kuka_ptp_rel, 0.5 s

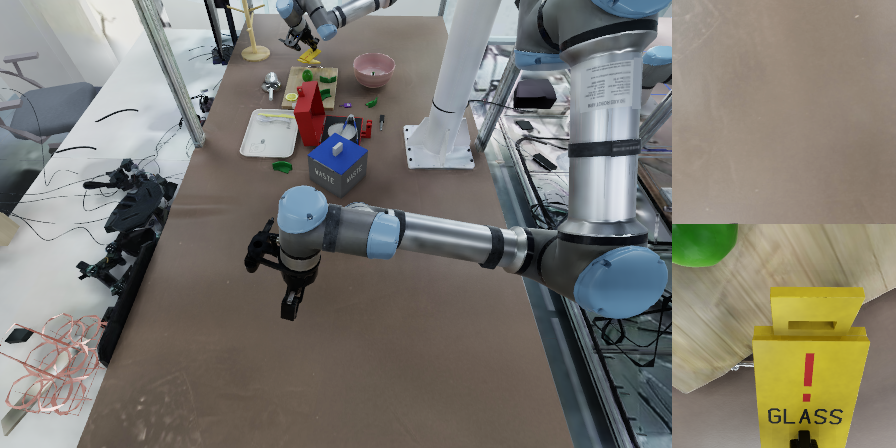R joints 59 -64 83 -118 112 -34, 542 -601 106, -32 -48 -82, 82 -57 1, 9. L joints -92 -84 -104 -90 -133 7, 475 804 275, 11 5 -99, -21 -97 -7, 87. Camera 377 1125 1005, 2 -58 -81, -100 -3 0

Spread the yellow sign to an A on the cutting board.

R: PTP_REL {A1 -3.22, A2 6.73, A3 -10.22, A4 -4.62, A5 -6.64, A6 -0.07}
R: GRIP(0.0)
L: GRIP(87.1)
